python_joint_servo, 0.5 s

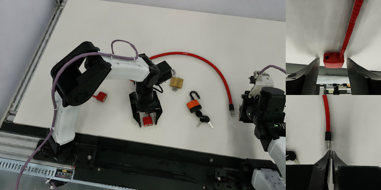R joints 5 44 20 -15 -1 -1, 242 -283 83, 76 9 -64, 12 -99 1, 1. L joints -46 113 69 -51 12 -66, 169 42 13, -18 -7 -98, 35 -94 0, 51. Camera -197 6 867, 48 7 -87, 16 -99 1
right.servo_j([0.085, 0.775, 0.341, -0.267, -0.023, -0.024])
right.gripper.move(0.001)
left.servo_j([-0.802, 1.975, 1.205, -0.888, 0.204, -1.147])
left.gripper.move(0.051)

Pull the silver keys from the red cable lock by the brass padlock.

right.servo_j([-0.491, 1.268, 0.489, 0.019, -0.536, -0.440])
right.gripper.move(0.000)
left.servo_j([-0.853, 2.089, 1.783, -1.272, 0.163, -1.294])
left.gripper.move(0.059)
